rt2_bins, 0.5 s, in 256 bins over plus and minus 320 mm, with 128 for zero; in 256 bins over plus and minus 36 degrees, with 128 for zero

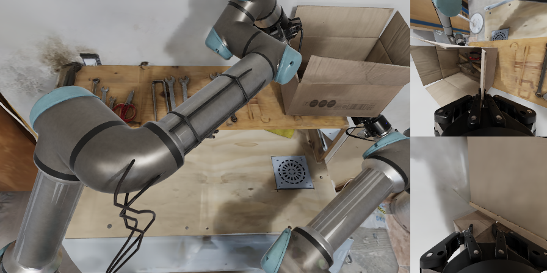R 701 -580 278, 72 58 38, -63 78 0, 54. L 709 -267 505, 33 -54 -77, 1 82 -57, 4. Camera -7 12 1068, 55 -3 -83, -2 -100 3

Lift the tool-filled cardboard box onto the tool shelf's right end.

0 122 117 114 128 128 128 98 128 149 127 128 128 128 255
